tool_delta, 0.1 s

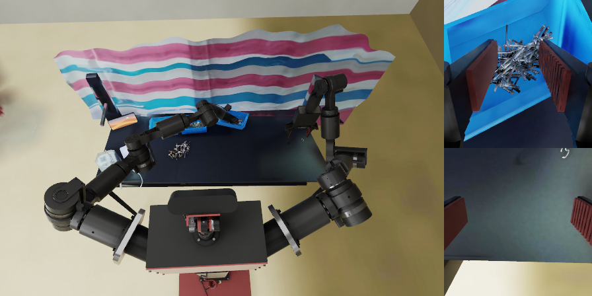R 373 1145 652, 1 100 -1, 100 0 5, 86. L 70 1240 815, 41 83 37, 76 -10 -64, 37. Camera 1288, 1 89 45, 100 -1 0

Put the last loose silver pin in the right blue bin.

R500500500500500500500 L515502468501500500501
